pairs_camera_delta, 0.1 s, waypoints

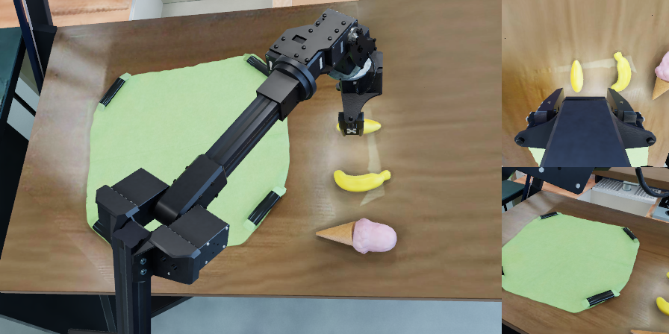R 127 -73 730, 19 42 89, -10 91 -41, 55. Camera 730, -21 -41 -89

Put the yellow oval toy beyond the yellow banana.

position x=-1 y=-2 z=-4 rotation rx=+0.3 ry=-0.1 rz=-0.8 grip=+1
